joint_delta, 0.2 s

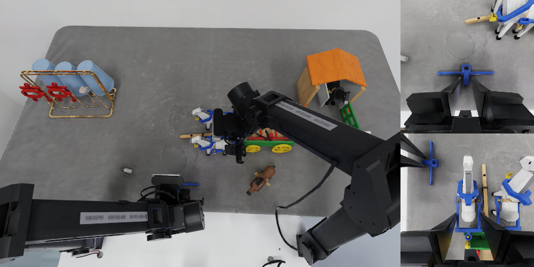R joints 32 101 69 -46 -17 -57, 281 -75 66, 0 35 -94, 100 1 0, 51. L joints -79 90 39 -30 -35 -77, 142 75 17, 58 0 -82, 1 -100 1, 24. Camera 3 -16 717, 43 3 -90, 3 -100 -2

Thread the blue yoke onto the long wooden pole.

R499505487516498499489 L503503498507505505496
